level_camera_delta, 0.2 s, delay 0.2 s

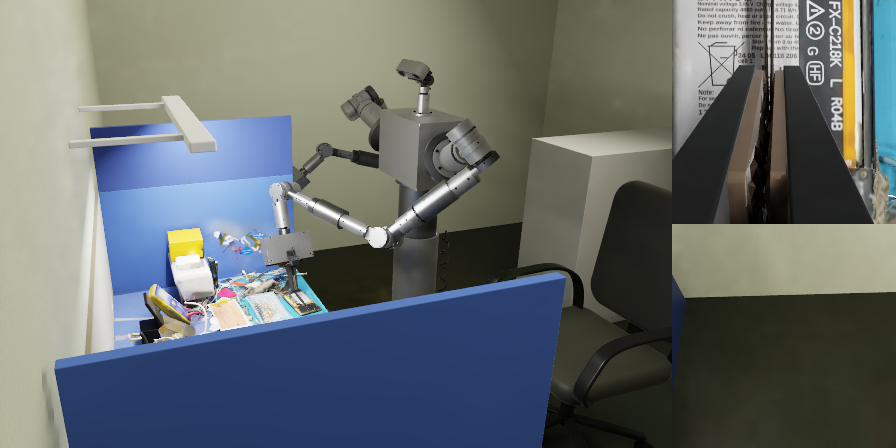R -253 718 2230, -73 63 -27, -33 2 94, 78. L -129 800 1637, 17 92 -36, -88 -2 -47, 1. Camera 838, 0 34 94, 100 0 0

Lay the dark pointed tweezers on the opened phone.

R500500500500500500500 L500504501501500499499
